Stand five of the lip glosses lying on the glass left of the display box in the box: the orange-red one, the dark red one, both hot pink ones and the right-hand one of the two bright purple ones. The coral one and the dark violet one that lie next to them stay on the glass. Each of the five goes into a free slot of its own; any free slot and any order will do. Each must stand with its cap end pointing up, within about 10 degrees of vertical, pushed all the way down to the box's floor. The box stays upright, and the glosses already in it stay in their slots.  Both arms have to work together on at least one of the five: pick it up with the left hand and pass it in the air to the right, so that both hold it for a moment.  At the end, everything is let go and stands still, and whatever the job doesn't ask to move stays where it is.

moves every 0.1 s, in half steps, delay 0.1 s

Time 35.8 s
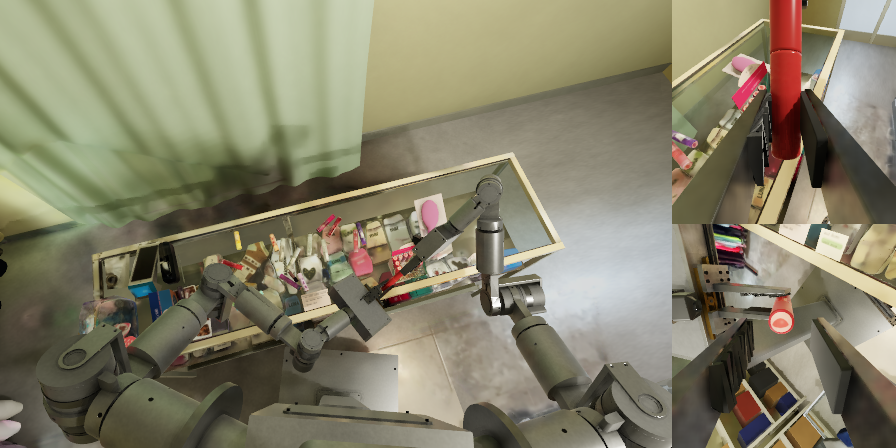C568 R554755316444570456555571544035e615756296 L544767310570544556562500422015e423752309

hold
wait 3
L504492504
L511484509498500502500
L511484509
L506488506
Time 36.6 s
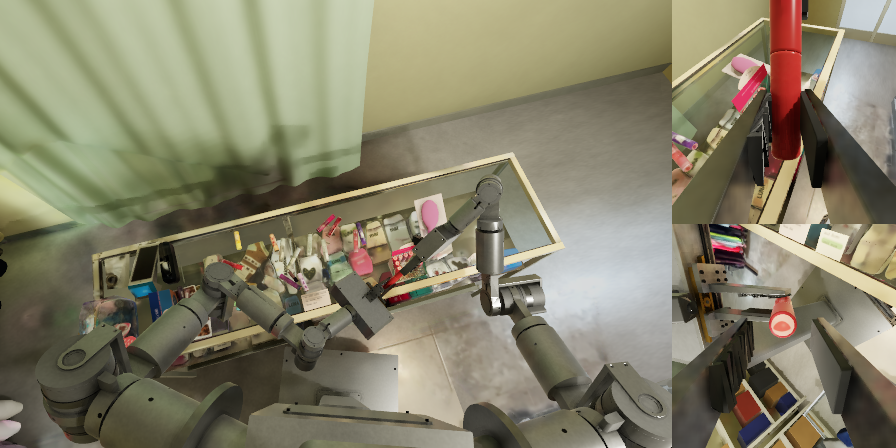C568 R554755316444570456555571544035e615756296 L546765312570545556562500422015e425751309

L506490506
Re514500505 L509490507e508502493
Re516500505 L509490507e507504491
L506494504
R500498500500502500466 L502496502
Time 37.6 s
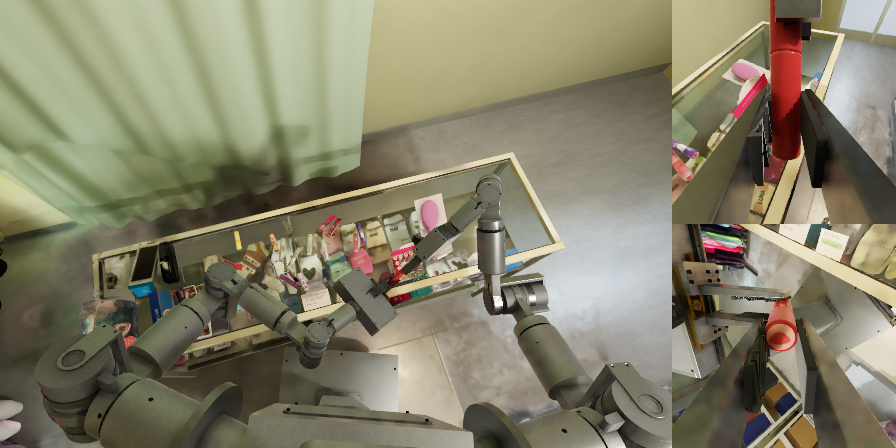C568 R554754316444571456555571544015e617756296 L548762313570545556562500422015e426750309

L500500500500500500517
L500500500500500500505
hold
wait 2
R511486509 L485482487
R523470518 L470462476
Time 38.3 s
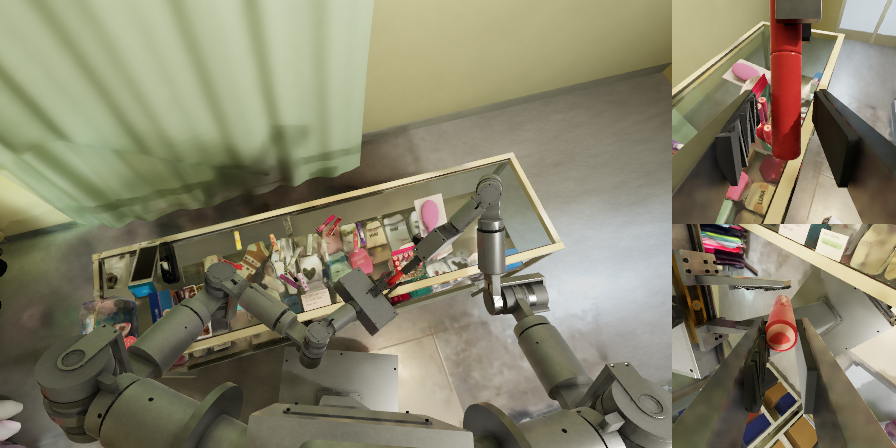C568 R555753317444571456555571544015e617756297 L546760312570545556562500422032e426750309

R515480513 L483476485
R502496504 L498494496
hold
hold
R502514504502504494490e504504498
R513554511506512477490e516512493
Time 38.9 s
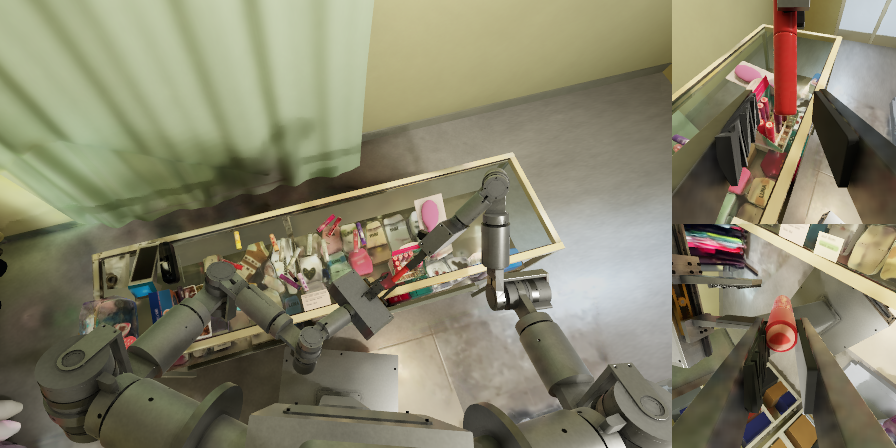C568 R557752319445572457557569543015e620755298 L544757310570545556562500422032e426749309

R530598522515522457490e529522488
R550624530522528444490e539528483
R569632533526528440490e547530481
R581624532530526444490e549530478
R580602528530522450490e546528477
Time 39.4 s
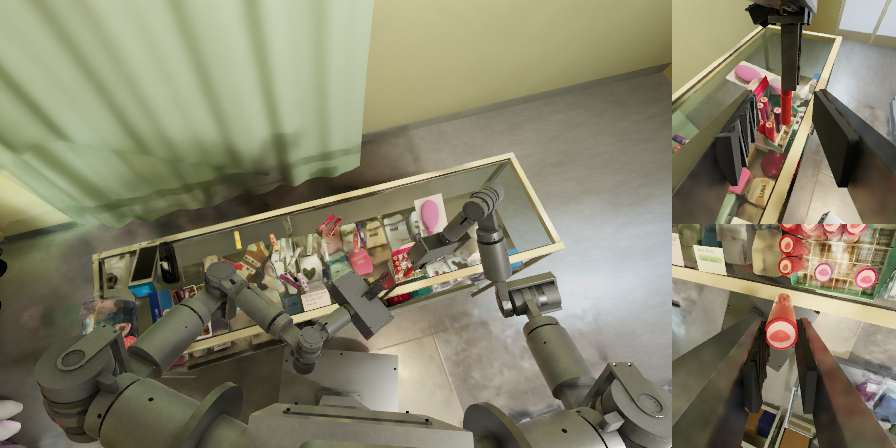C568 R572784327481597487591522534015e628760295 L544757310570545556562500422032e426749309

R568574521525516460490e537520483
R543540513515508479490e523512488
R516514503506502494490e510506495
hold
hold
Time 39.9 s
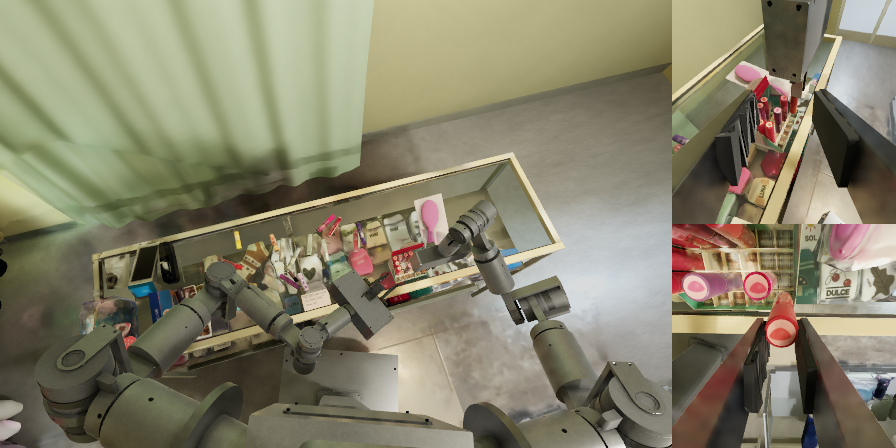C568 R581794330500600501596500529015e635764291 L544757310570545556562500422032e426749310

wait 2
L499510512498498504500e500498502
L493536547497494512500e496496504
L484566587494488523500e491494511
L467592621488482533500e489492513
L448606640482480535500e485490517
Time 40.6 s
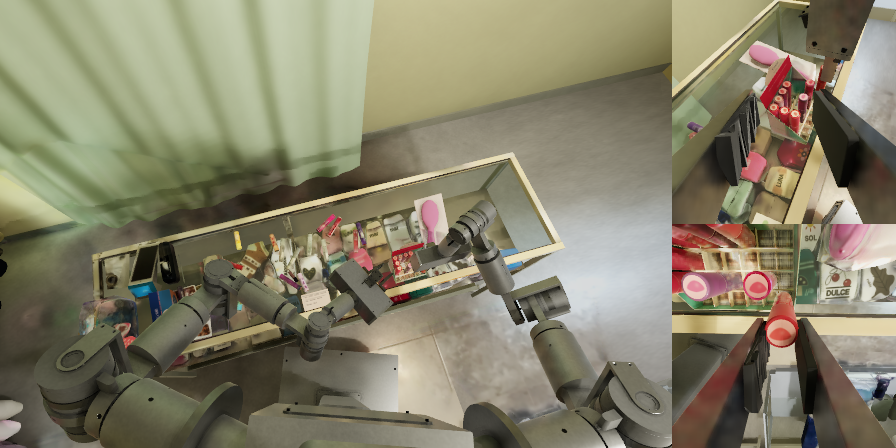C568 R581795330500600501596500529016e635764291 L541769324559556558567505426032e425748311

L430612647477478536500e481488519
L412610643470476532500e481486519
L405600627466476525500e479486520
L401590607465476519500e481486517
L410576585467478512500e483488515
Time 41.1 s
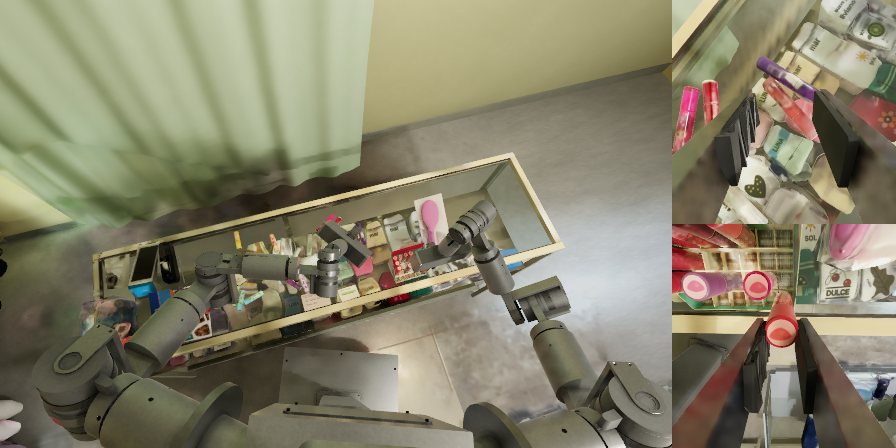C568 R581795330500600501596500529016e635764291 L519799361527585546579508439032e420745316

L424558564468482506500e487490513
L443538542476486502500e489492511
L468522524488492501500e492496507
L489508509e498498502
hold
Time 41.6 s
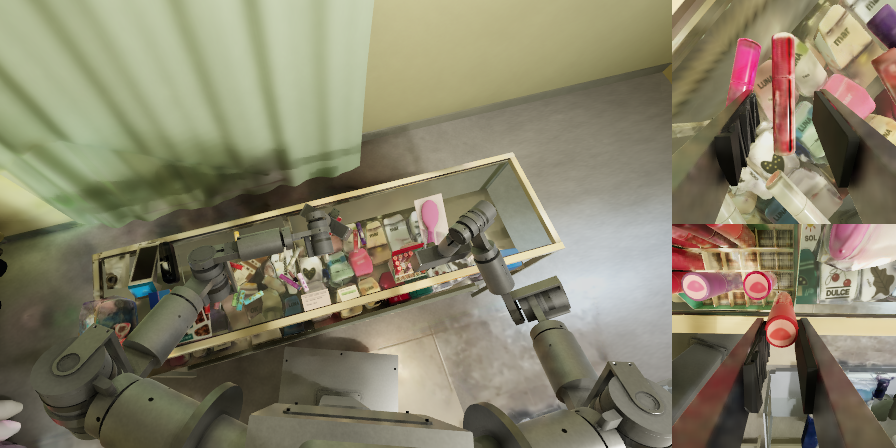C568 R581795330500600501596500529015e635764291 L504811374518594530586500449032e417743319

hold
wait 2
R504500500 L502502502500498500491
R510500497 L502504502500498500491
R506502498 L500506500
R502506500 L500510500
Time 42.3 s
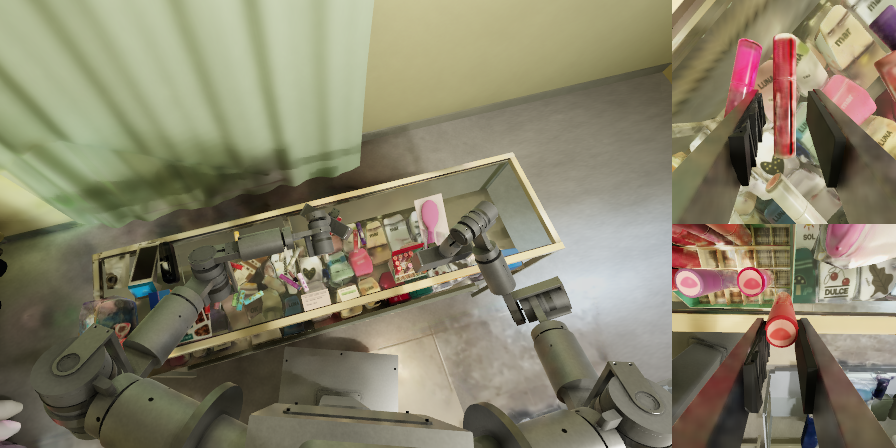C568 R582795330500600501596500528015e636764291 L504812374517594530586500449025e417743319

R500508500 L500510500
R500510500 L500508500
R500512500 L500508500
R500512500 L500510500
R500510500 L500510500
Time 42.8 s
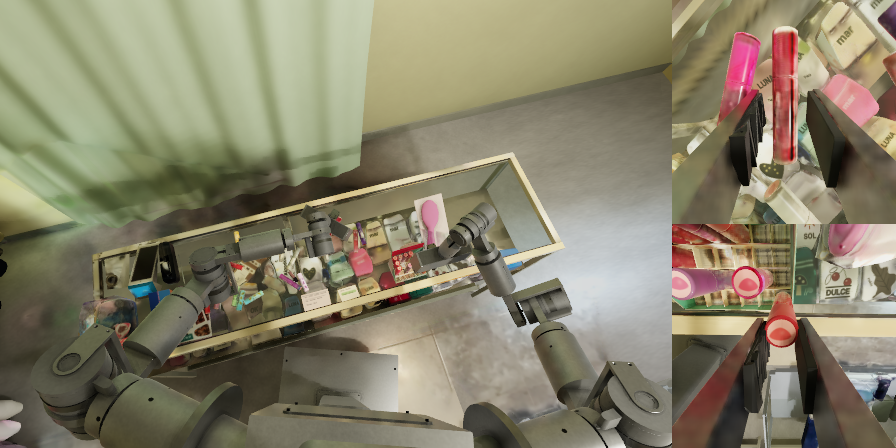C568 R582797330500600501596500528015e636765290 L504814374517594530586500449024e417744318

R502508500 L500508498
R502506500 L500506498
R500506500 L500506500
R500508500 L500506500
R500508500 L500504500
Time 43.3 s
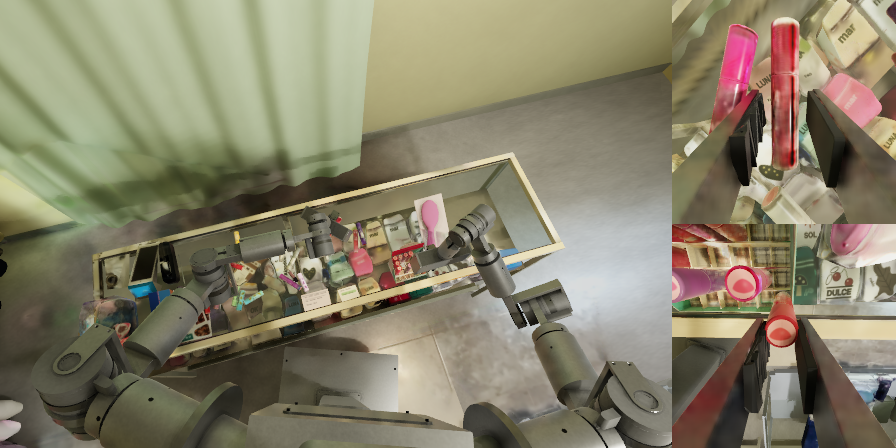C568 R582799330500600501596500528015e637766289 L504816374517594530586500449024e417744317

hold
R500504500 L500504500
R500504500 L500506500
R500504500 L500504500
R500506500 L500504500
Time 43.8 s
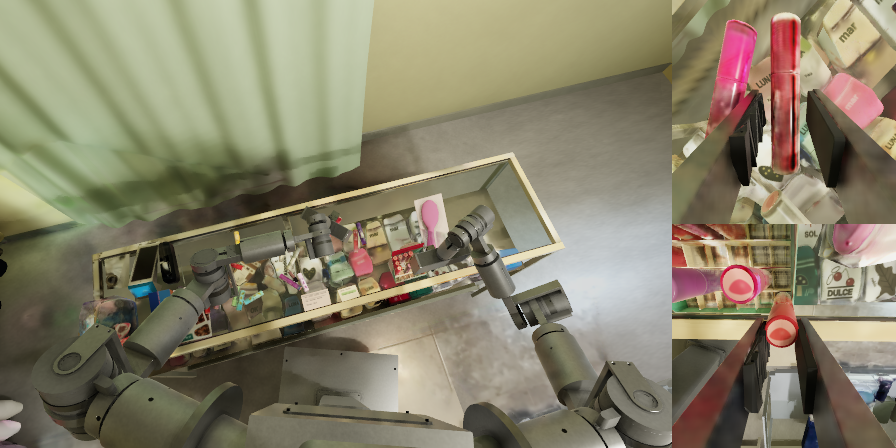C568 R582801330500600501596500528015e637766289 L504817374517594530586500449024e418745317

R502504500
R502502500
R500502500
R500504500
hold
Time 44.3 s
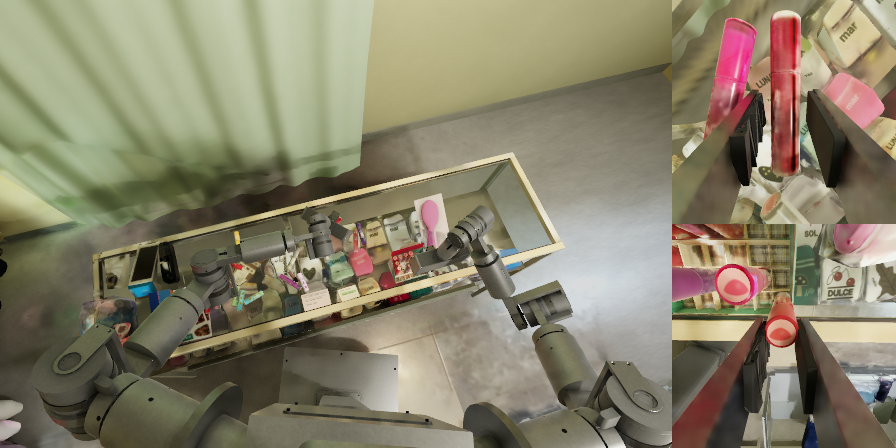C568 R582801330500600501596500528015e637767288 L504818374517594530586500449024e418745317

R500504500
R500504500
R500500500
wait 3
R500502500500500500514 L500500500500500500486
R500502500500500500510 L500500500500500500486
hold
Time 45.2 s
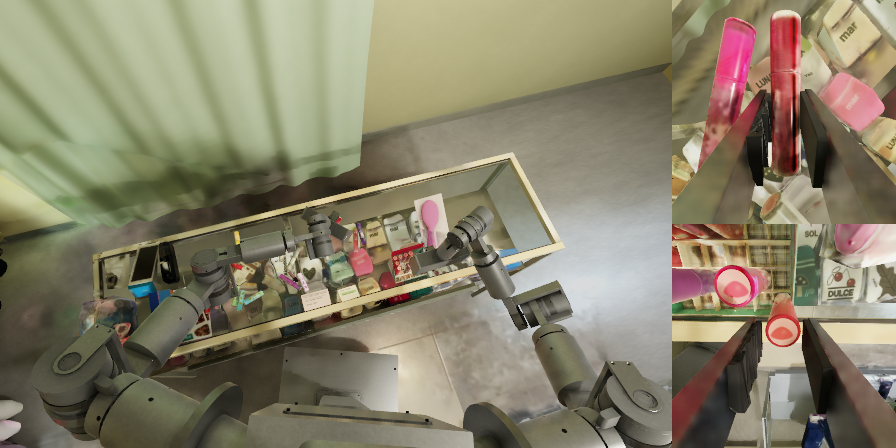C568 R582802330500600501596500528027e637767288 L504818374517594530586500449015e418745317

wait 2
L500500500500500500506
hold
R500476500 L500480500
R500452500 L500460500
R483444493497498510509 L522448468507506491500
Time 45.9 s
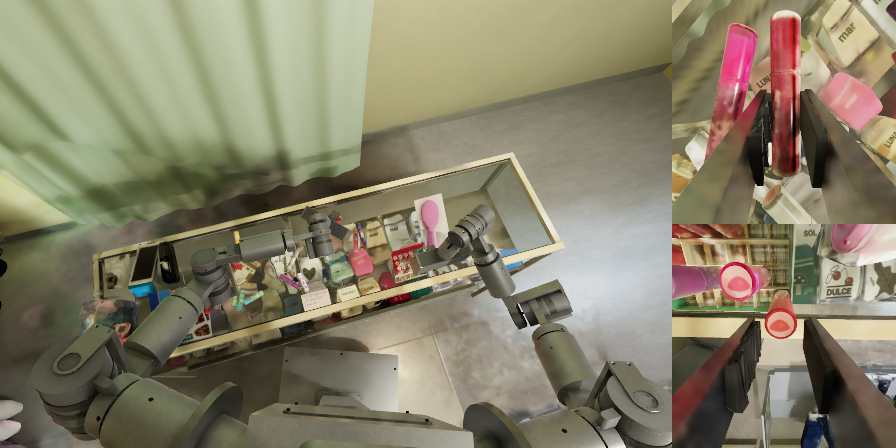C568 R583797330500600500596500529026e636765290 L504813374517594530586500449015e416745317

R469444484491494521509 L542440437515512483500
R469446482490492523500 L543442429517514483500
R469446482490492523500 L543442427517514483500
R467444482490492525500 L545442425517514483500
R467444482492492525500 L545442427517516483500
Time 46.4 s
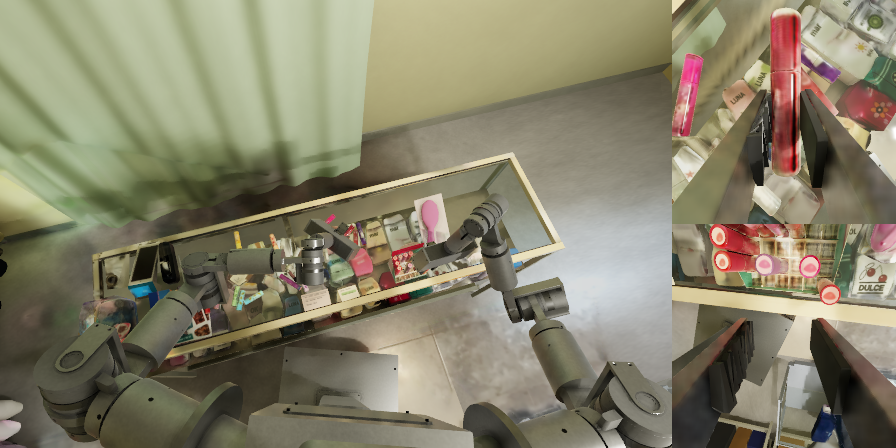C568 R575783325481598491592521534035e632763292 L515798357535585540579497439015e410749316

R469444482492494523500 L545442427517516483500
R469444482490492523500 L545442427517514483500
R467444482490492523500 L545442425517514483500
R467444482490492523500 L545442425517514483500
R467444480490494523500 L547442424515516483500
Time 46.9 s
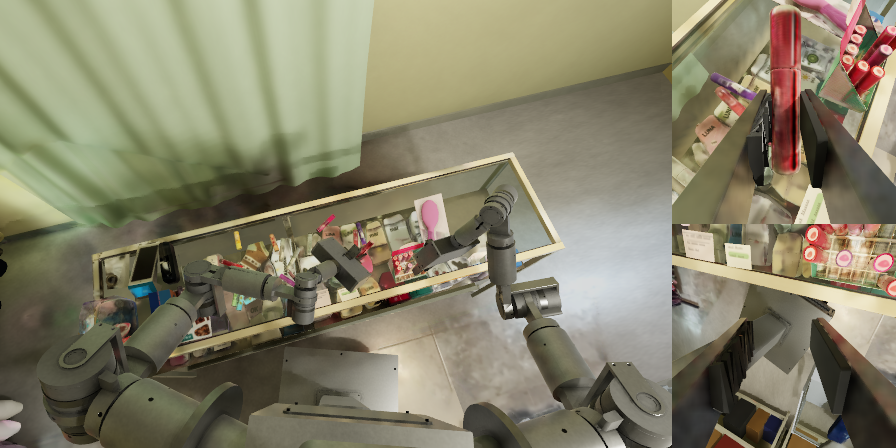C568 R565766319459589478580546538035e626760294 L529779335556568548567496426015e411755311

R467444480490494523500 L547442424515516483500
R469444480490492523500e487488509 L545440425517514483500
R469444480490492523500e489488509 L545440425517514483500
R471446482490494523500 L547440424517516481500e526518468
R469444482490494523500 L547442424517516481500e528520466
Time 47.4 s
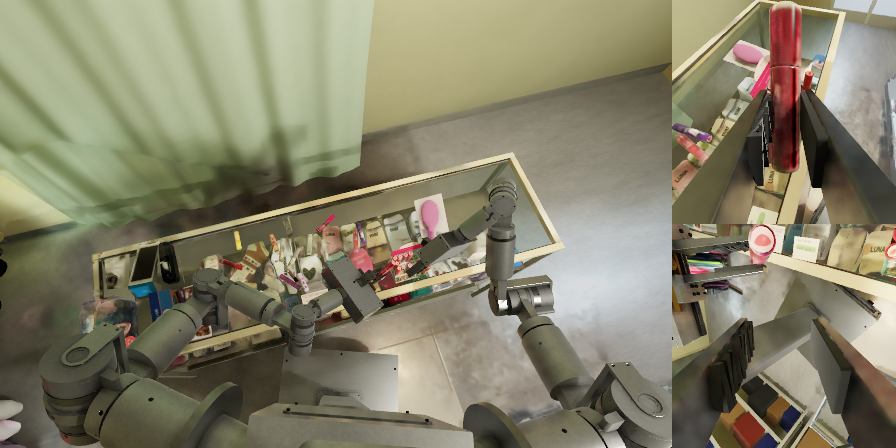C568 R556750314443575467565566537035e620757296 L542762314574548548555499416015e416758306

R481468489495496512500 L525470456507508491500
R496494498 L503496492
hold
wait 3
L506492504
L513484507
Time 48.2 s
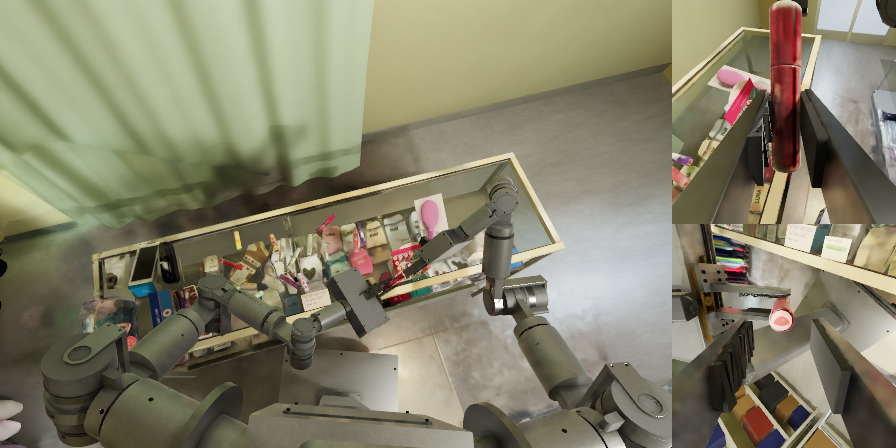C568 R554746313439571464560571537035e617757296 L545758309577544546552499414015e419759303

L513482509
L509488507500500502500
L508490505
Re514498505 L510488505e511502491
Re517498507 L508488505e509506489
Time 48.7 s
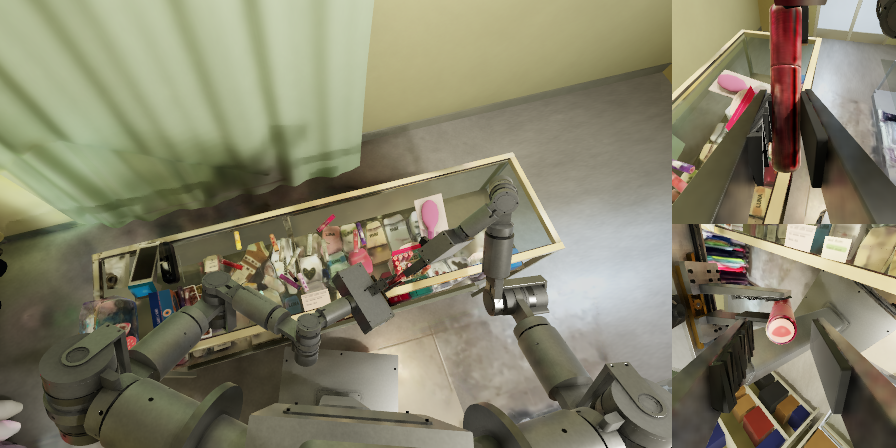C568 R554746313439571464560571537035e617756296 L548754311577544546552500414015e423756304

L506492502
R500500500500500500466 L502498502
R498500500500500500466
R500500500500500500486
R500500500500500500486
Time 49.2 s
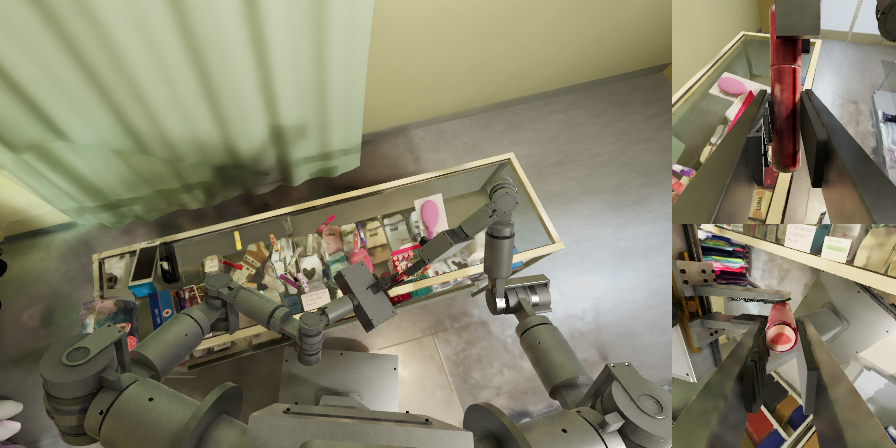C568 R554747313439571464560571537016e619756296 L549753311577544546552500414015e424757303

R500500500500500500486
L500500500500500500517
L500500500500500500517
L500500500500500500505
hold
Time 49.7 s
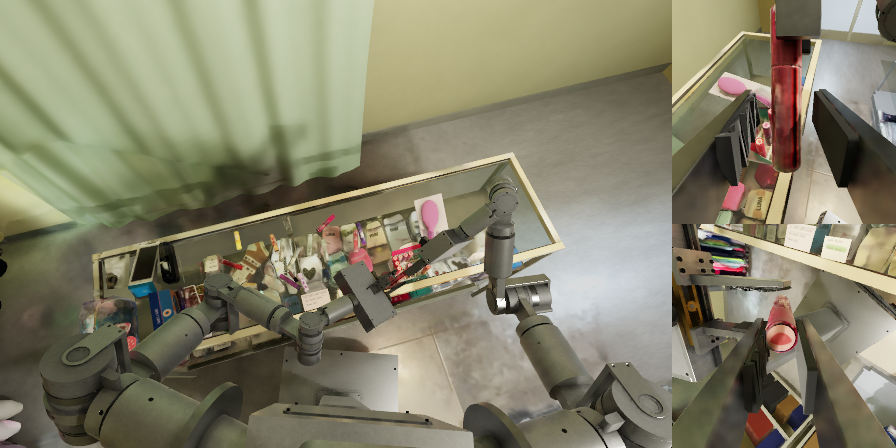C568 R554747313439571464560571537016e619756297 L549753311577544546552500414032e424757303

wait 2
R513484507 L485480489
R525470514 L469462480
R515480511 L481476487
R502496504 L498494496e500506494
hold
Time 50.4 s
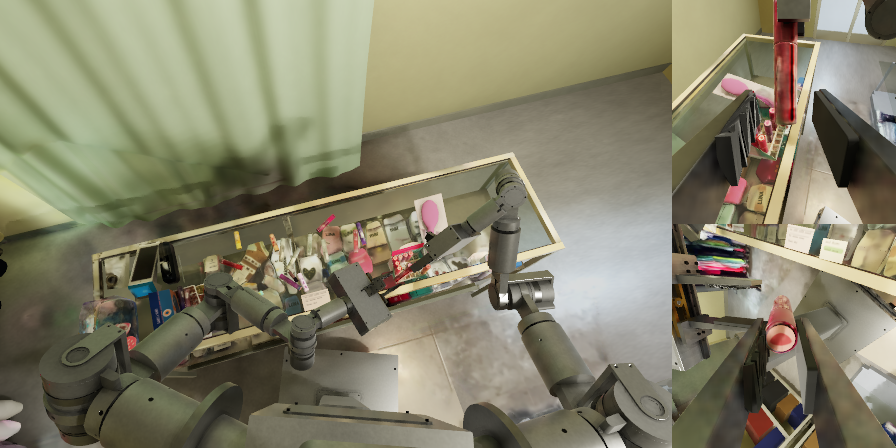C568 R557743315439571464560571537016e620754299 L545748309577544546552500414032e424756304

hold
hold
hold
R500516502500502494490e502502500
R499556512504508478490e510508495
R504606524511516459490e520514493
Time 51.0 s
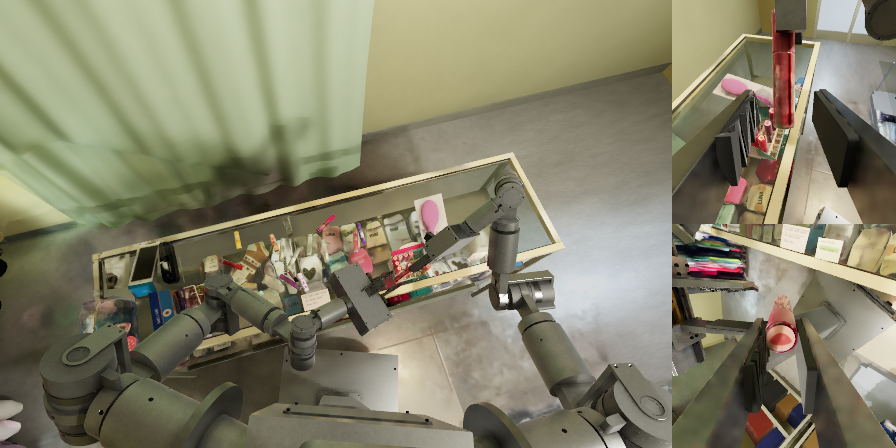C568 R557749316444576467567565536015e622755298 L545748309577544546552500414032e424757303

R518640531516520445490e527520488
R539656535522520438490e531522488
R557650536526518440490e533522486
R567628533526514446490e533520486
R560594528523508458490e525514490
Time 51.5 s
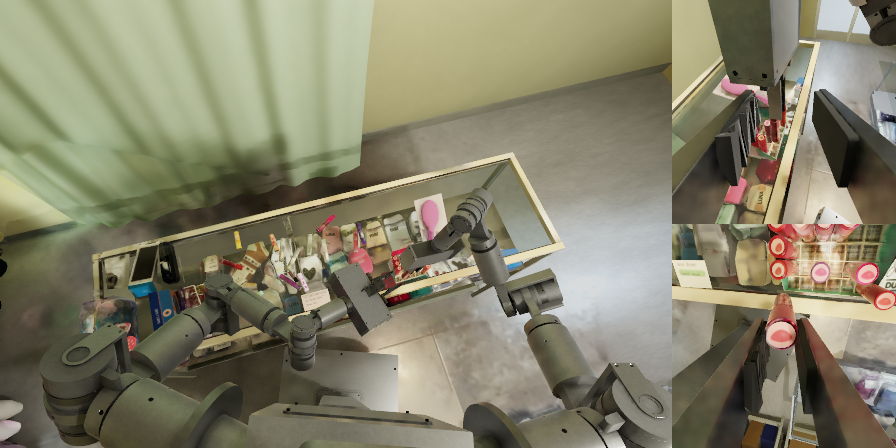C568 R568788326490599493595512529015e628759296 L545748309577544546552500414032e424757303

R539554517514504475490e516508493
R514518505505500492490e506504498
hold
hold
hold
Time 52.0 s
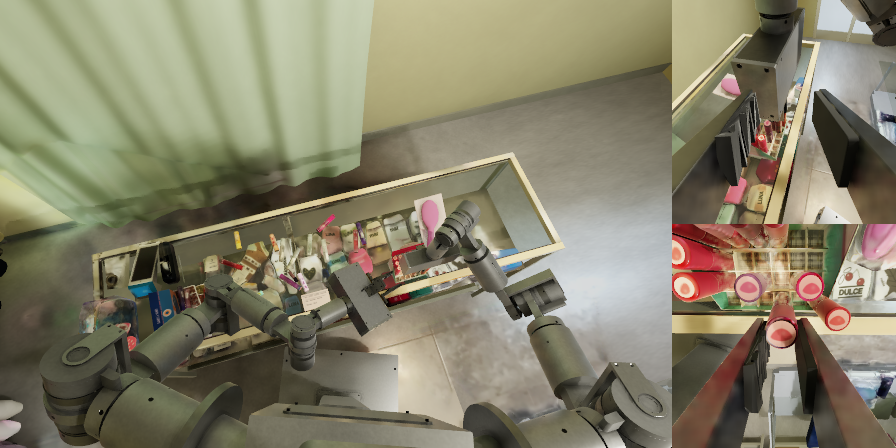C568 R573795328501600500596499528015e632761294 L545748309577544546552500414032e424757304

hold
L499512514498500504500e496500502
L493544547499496514500e491496509
L482580589498490526500e485492517
L465608625492486535500e480488524
L442626648487484539500e474486528
L419634660481484541500e472484530
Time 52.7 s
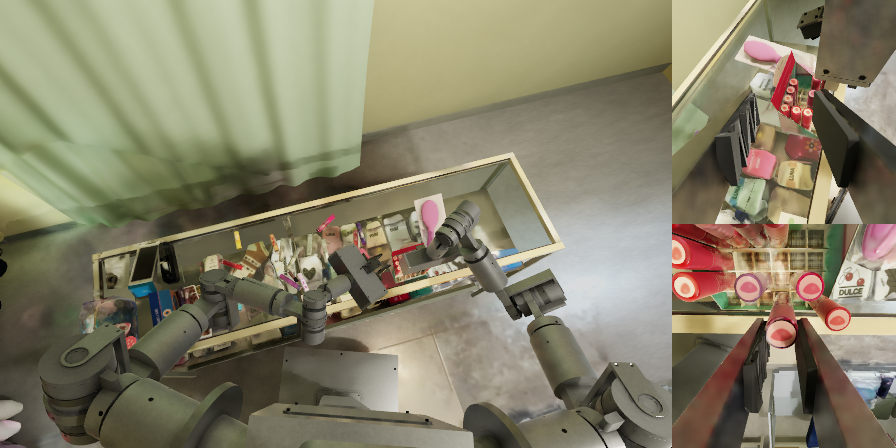C568 R573795328500600500596499528015e632761294 L539769331561563549557508418032e421755307

L397630656475482538500e470482530
L384620643470480532500e470480530
L380606623470482524500e472480528
L387584598471482516500e472482524
L401564573473484510500e479484520
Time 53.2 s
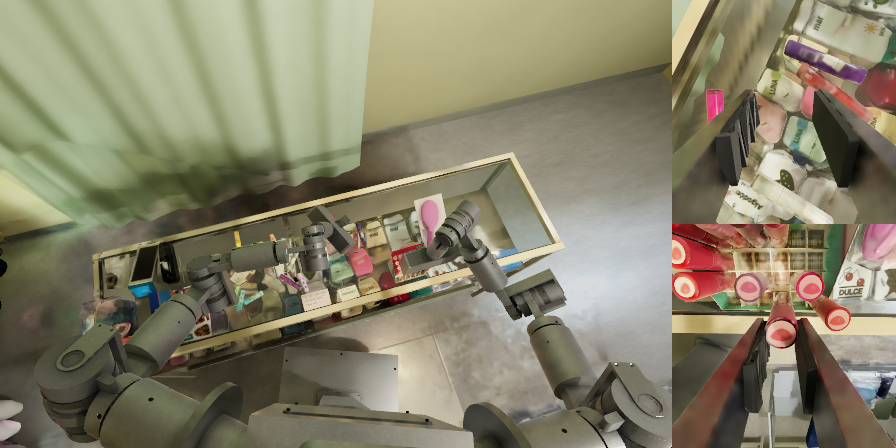C568 R573795328500600500596499528015e632761294 L507805372528590533568505427032e413750315

L427544549478488506500e485488515
L458524527488492503500e493492509
L485508511e496498502
hold
hold
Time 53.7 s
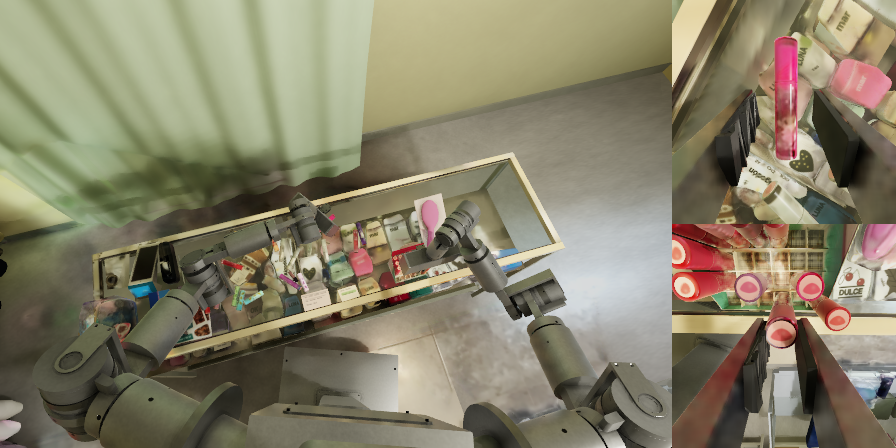C568 R573795328500600500596500528015e632761294 L496811379524594525572500431032e410748317

hold
hold
R500500500500500504490 L500502500500500500493
R498500500503500508490 L500504500500500500493
R500502500 L500508500
R500506498 L500510500
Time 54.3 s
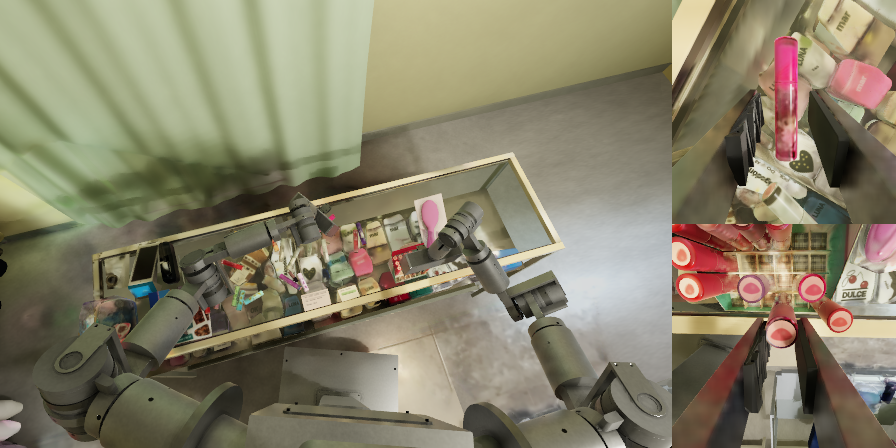C568 R573795328497600501596502528015e633762293 L496812379524594525573500431027e410748317

R500510500 L500512500
R500512500 L500512500
R500506500 L500506498
L500500500
L500500500
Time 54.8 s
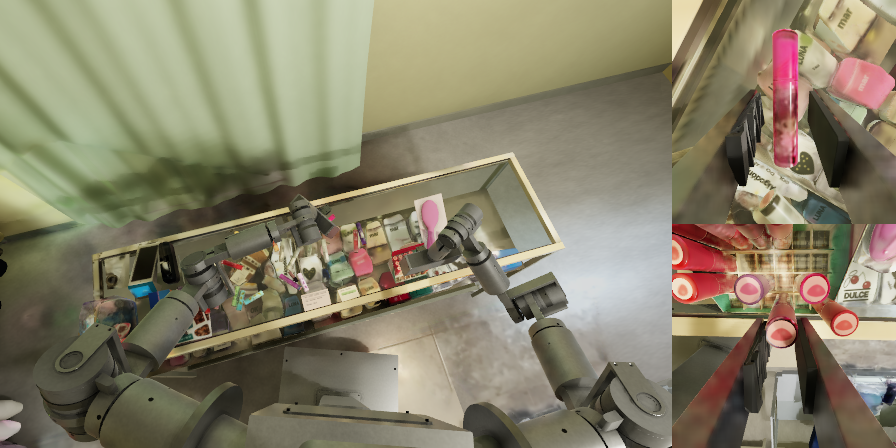C568 R573796328497600501596502528015e633763293 L496814379524594525572500431026e410749317

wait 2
R502500500
R502500498
R500502498 L500502500
R500504500
R500506500 L500504500
R500500500 L500500500
R500500500 L500500500
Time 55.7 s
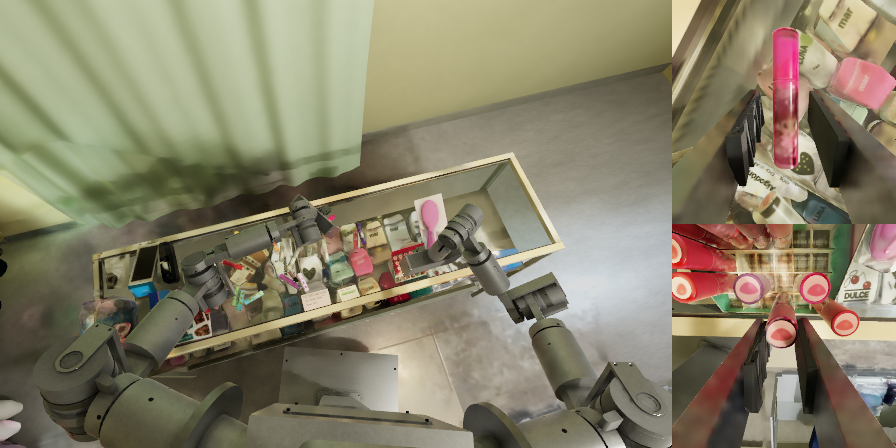C568 R573797328497600501596502528015e634763292 L496814378524594525572500431026e410749317

R500500500
R500498500
R500496500
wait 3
R500498500
R500496500
R500500500
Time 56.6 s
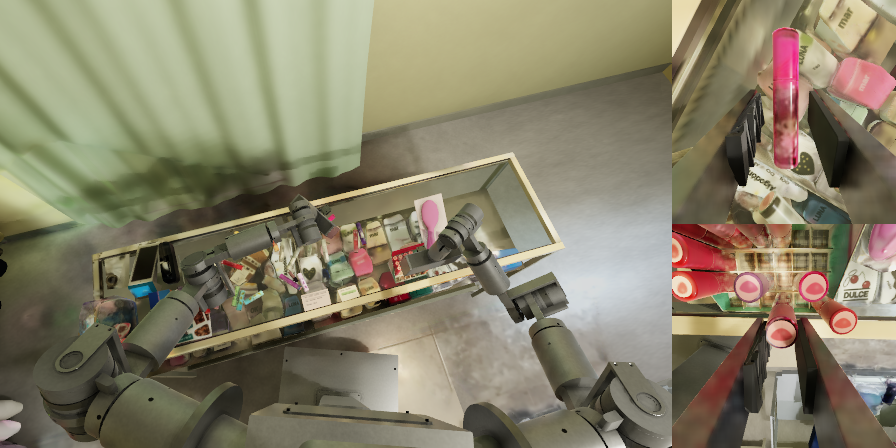C568 R573796328497600501596502528015e634763293 L496814379524594525573500431026e410749317

R500504500 L500502500
L500504500
R500504500
R500506500 L500504500
R500500500 L500500500
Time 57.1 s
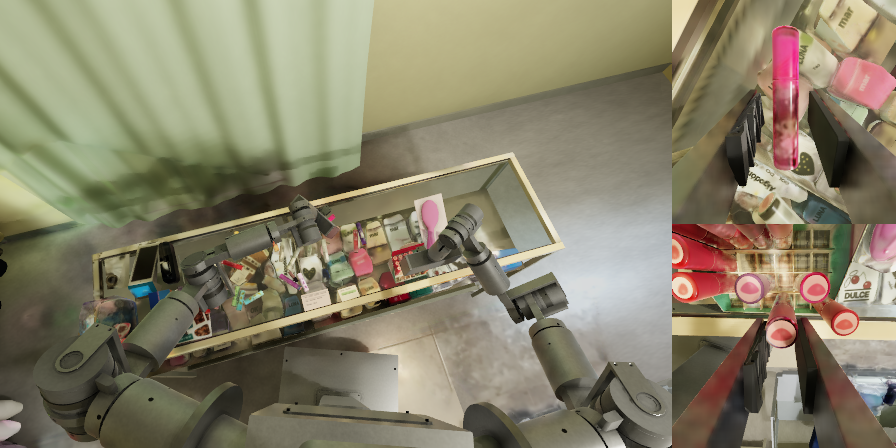C568 R573797328497600501596503528015e634763293 L496815379524594525573500431026e410749317

R500500500 L500500500
R500500500
R500496500
hold
hold
hold
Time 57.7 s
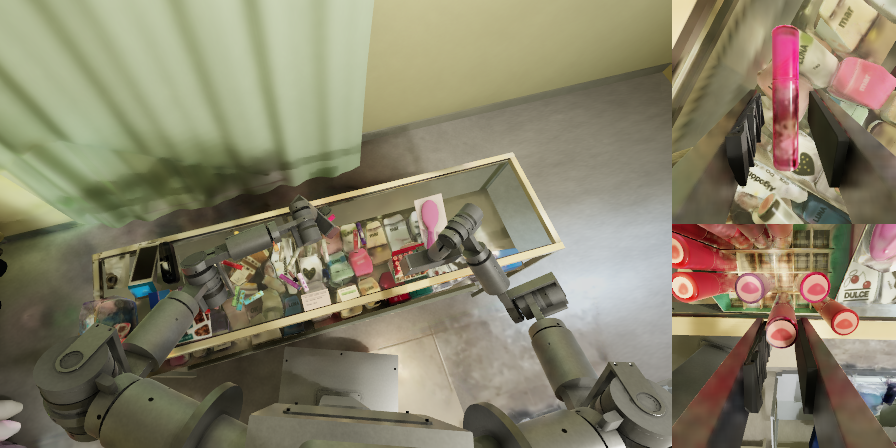C568 R573796328497600501596502528015e633763293 L496815379524594525573500431026e410749316

hold
R502500500
R502498498
hold
R502502500
R502504500 L500502500
R500504500
R500504500 L500502500
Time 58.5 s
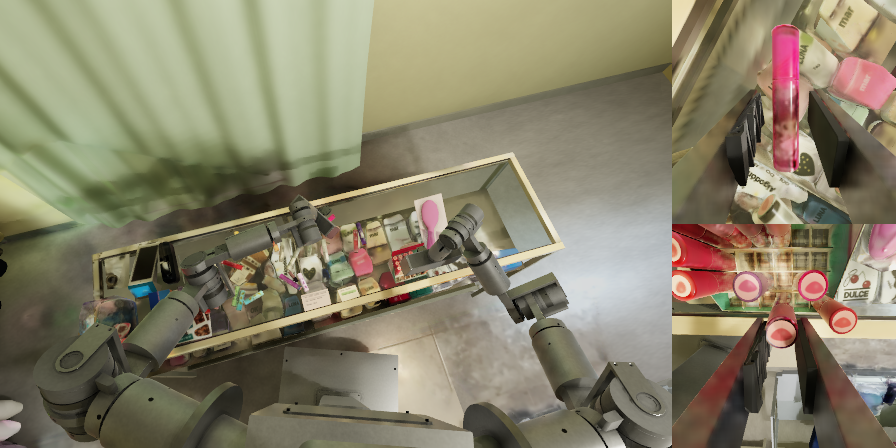C568 R573796328497600501596503528015e634763292 L496815379524594525573500431026e410749316

R500500500 L500500500
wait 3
R500500502
R498498502
hold
R500500502 L500502500
R500504502
R500504500 L498502500
R500504500 L500502500
R500506500 L500502500
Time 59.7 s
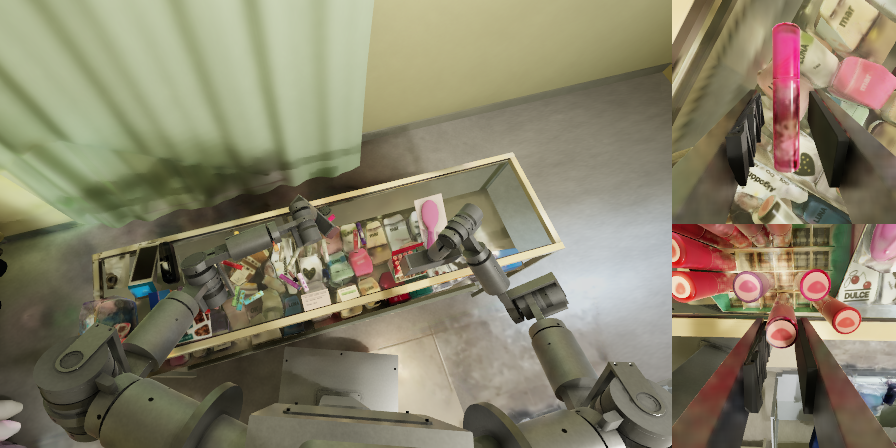C568 R573797328497600501596503528015e634763292 L496816379524594525573500431026e410749316

R500506500 L500504500
R500504500
R500504500
R500504500 L500502500
R500504500 L500504500
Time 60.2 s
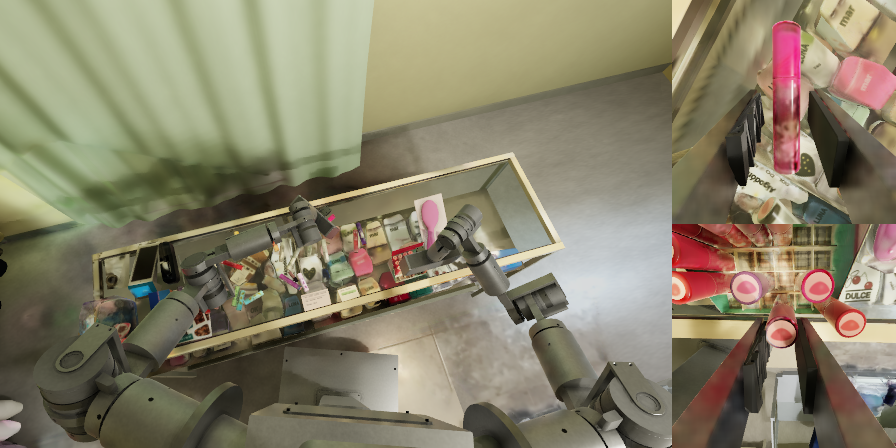C568 R573798328497600501596503528015e634764292 L496816379524594525573500431026e410749316

R500506500
R502506500
R502504500 L500502500
R500500500 L500500500
hold
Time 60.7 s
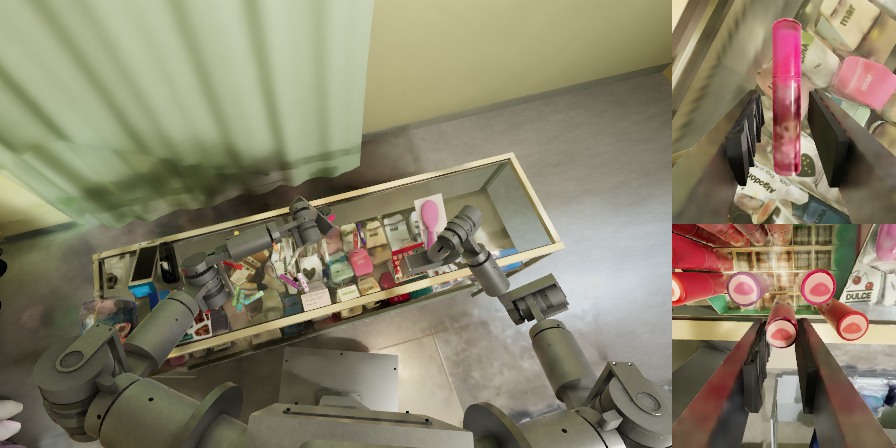C568 R573799328497600501596503528015e634764292 L496817379524594525573500431026e410749316

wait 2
L500502500
R500498500498500498490
R500496500
R500498502498500496490 L500502500
R502500502 L500504500
R500500502
R500504502
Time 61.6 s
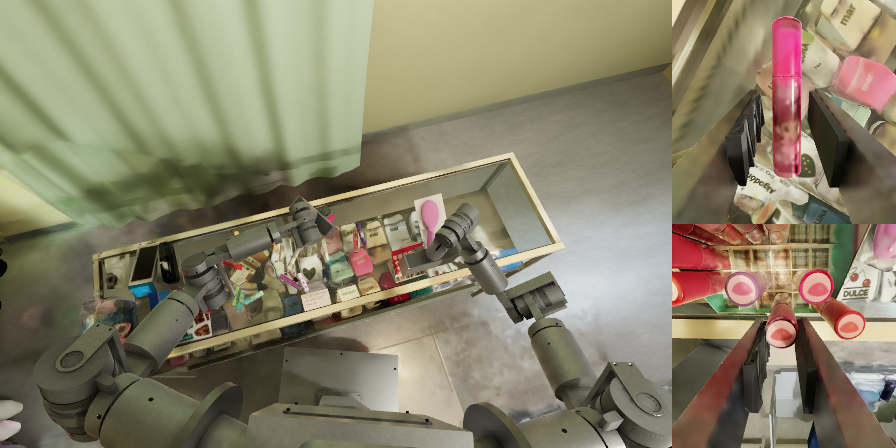C568 R573799328499600500596501528015e633763293 L496817379524594525573500431026e410749316

R500504500
R502504500 L500502500
R502504500
R500504500 L500502500
R500504500e490504495
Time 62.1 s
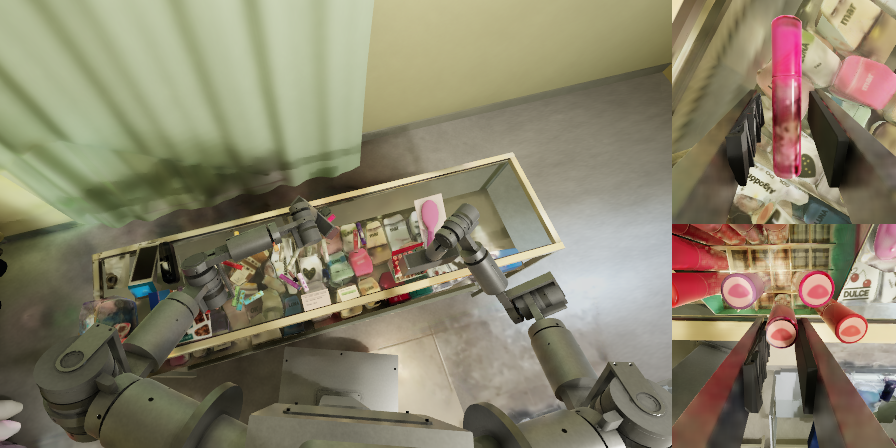C568 R573800329499600500596501528015e633763292 L496817379524594525573500431026e410750316

Re490504495 L500502500
R500504498
R500504500
R500504500
hold
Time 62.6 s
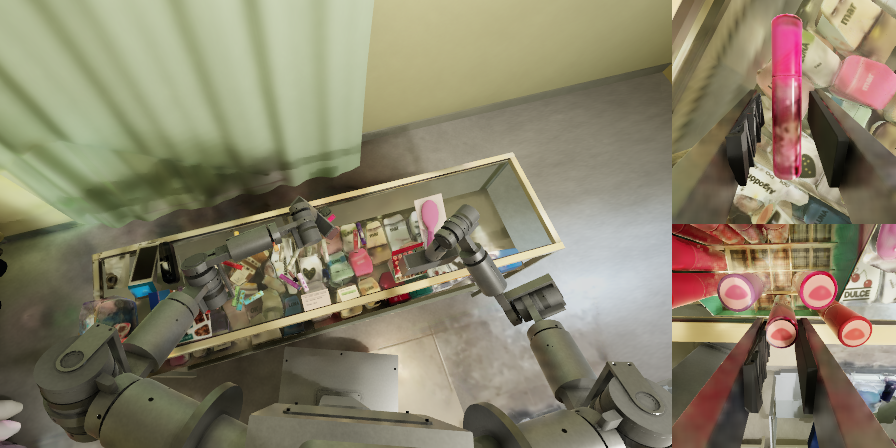C568 R573801329499600500596501528015e632764291 L496818379524594525573500431026e410750316

R500504500
hold
R500502498
R500502500
R502504500
R502504500
R500500500
hold
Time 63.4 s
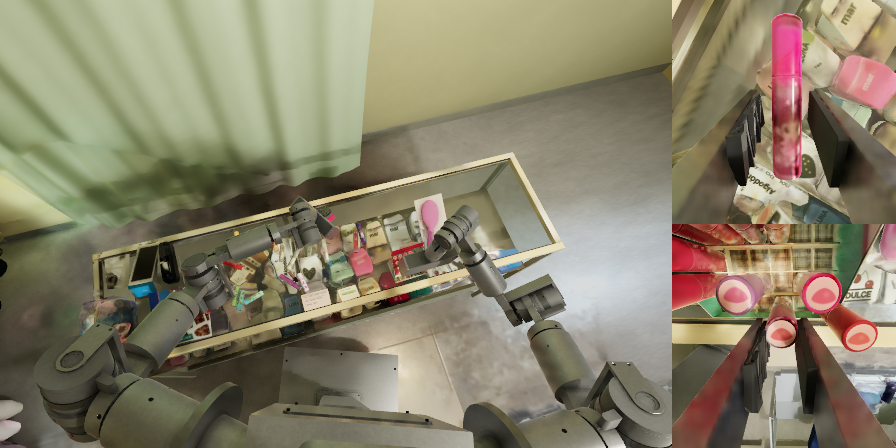C568 R573802329499600500596501528015e632765291 L496818379524594525573500431026e410750316

hold
R500498500
R500496500
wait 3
R500498500500500500514 L500500500500500500485
R500498500500500500510 L500500500500500500485
L500500500500500500494
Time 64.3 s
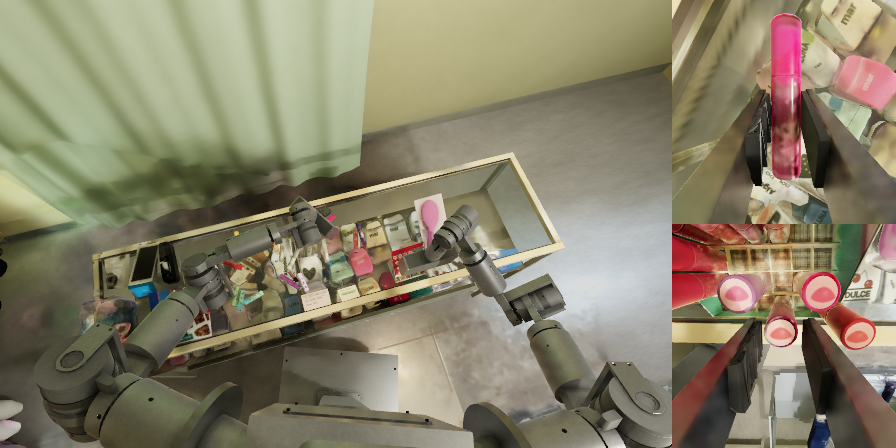C568 R573801329499600500596501528027e632764291 L496818379524594525573500431015e410750316

hold
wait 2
L500500500500500500506
R500476500 L500480500
R500452500 L500460500
R485446493499502512509 L520446467505508490500
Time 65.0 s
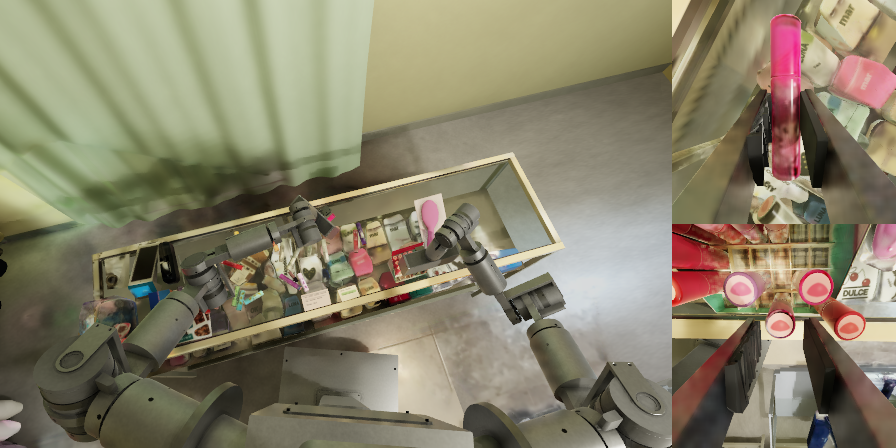C568 R573796328499600499596501528026e631763292 L496813378524594525572500431015e408750316

R469446484496504522509 L539440433511516479500
R467446480494504525500 L541444427510518477500
R467446480496504524500 L541440425510520477500
R469446480496504524500 L539442425511520479500
R467446480494504525500 L541442425511518479500
